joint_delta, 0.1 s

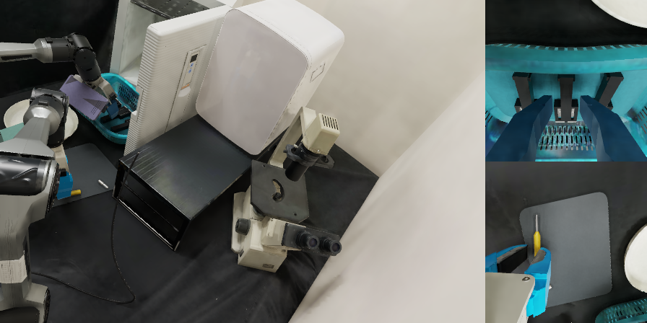R joints 49 100 -76 1 67 27, 256 -36 34, 7 0 -100, 41 91 2, 22. L joints -15 130 -121 2 68 -60, 548 149 44, 39 0 -92, 0 100 0, 30. Camera -108 -560 879, 71 23 -67, 57 -75 35

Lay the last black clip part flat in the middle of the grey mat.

R452336594536493470501 L504355627498497460501
